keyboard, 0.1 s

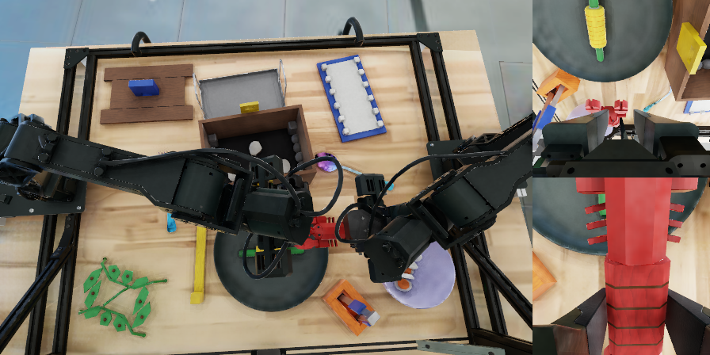R 174 631 69, -37 93 -1, -5 -1 100, 35. L 36 562 81, 49 87 3, -7 1 100, 29. Camera 748, 0 96 27, 100 0 0

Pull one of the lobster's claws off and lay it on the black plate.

R> x35 L> d5 f7 w1
